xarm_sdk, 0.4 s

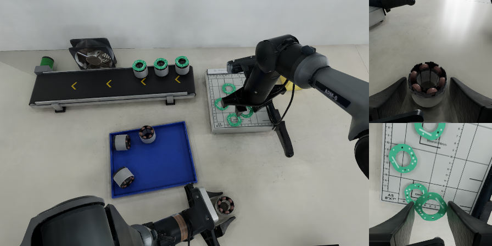R 402 -173 53, 3 1 -100, 21 -98 0, 43. L 157 -93 -18, 33 -82 -46, -93 -37 0, 57. Camera 89 9 589, 46 -2 -89, -4 -100 0
right.set_servo_cartesian([401.9, -173.3, 52.9, -180.0, -1.6, 12.1])
right.set_gripper_position(364)
left.set_servo_cartesian([157.4, -93.3, -18.2, -179.6, -62.4, -68.7])
left.set_gripper_position(488)

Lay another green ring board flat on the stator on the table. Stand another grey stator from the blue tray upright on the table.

right.set_servo_cartesian([339.9, -155.4, 50.9, -180.0, -1.9, 9.7])
right.set_gripper_position(308)
left.set_servo_cartesian([150.5, -83.0, -8.5, -179.7, -58.8, -68.9])
left.set_gripper_position(494)
